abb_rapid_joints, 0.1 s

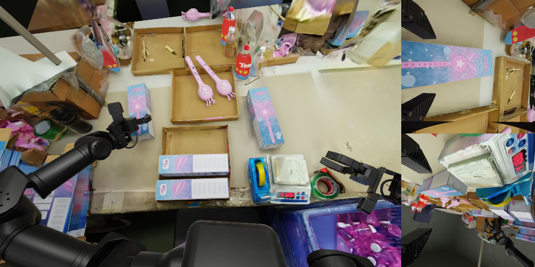R joints 37 -69 -31 -81 79 -64 -48, 361 -393 174, 54 81 -25, -3 31 95, 107. L joints 61 105 37 -105 117 10 34, 557 425 107, 63 13 -76, 19 -98 -1, 108. Camera 162 18 909, 36 9 -93, 4 -100 -8
T_ROB_R: MoveAbsJ [37.0,-69.0,-31.2,-81.2,79.2,-64.1,-47.6], vmax, fine, tool0;
T_ROB_R: g_MoveTo 107.2;
T_ROB_L: MoveAbsJ [60.6,105.3,36.9,-104.6,116.7,9.7,34.0], vmax, fine, tool0;
T_ROB_L: g_MoveTo 107.8;

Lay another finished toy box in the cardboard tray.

T_ROB_R: g_MoveTo 107.8;
T_ROB_L: MoveAbsJ [62.0,106.5,37.2,-103.9,118.0,7.2,35.1], vmax, fine, tool0;
T_ROB_L: g_MoveTo 107.6;
